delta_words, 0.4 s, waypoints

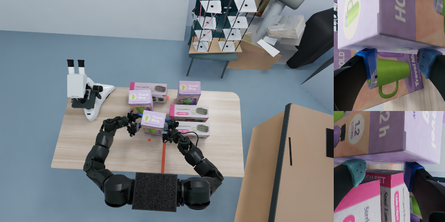R 0 1053 287, -47 48 74, 10 -81 58, 51. L -145 1055 311, 70 53 49, -11 75 -65, 51. Camera 1230, 0 94 33, 100 0 0

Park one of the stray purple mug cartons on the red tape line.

R left 10 up 18 near 4 ccw 1 tipleft 2 close 1 L right 12 up 21 near 6 tipnear 1 cw 2 tipright 2 close 1
